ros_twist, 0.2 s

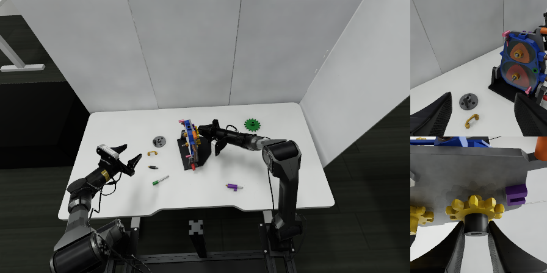R 421 -20 161, 41 90 -15, 26 4 96, 23. L 276 247 238, 81 -49 -32, -55 -82 -13, 66. Camera -154 -43 970, 56 1 -83, -2 -100 -2

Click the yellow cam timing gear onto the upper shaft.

right_twist: {linear: {x: -0.006, y: 0.024, z: -0.001}, angular: {x: 0.00, y: 0.02, z: -0.01}}
right_gripper: {position: 0.000}
left_twist: {linear: {x: 0.000, y: 0.000, z: 0.000}, angular: {x: 0.00, y: 0.00, z: 0.00}}
left_gripper: {position: 0.066}
